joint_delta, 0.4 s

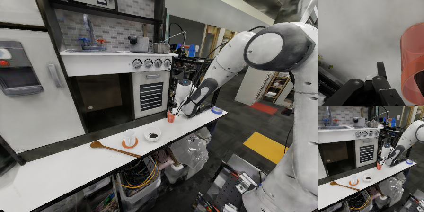R joints 0 23 -13 -125 -27 166 53, 625 -148 71, 30 -27 -92, 65 76 -2, 38. Camera 153 465 558, 66 -58 -48, -64 -77 5

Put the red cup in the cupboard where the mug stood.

R497517498505498529503499
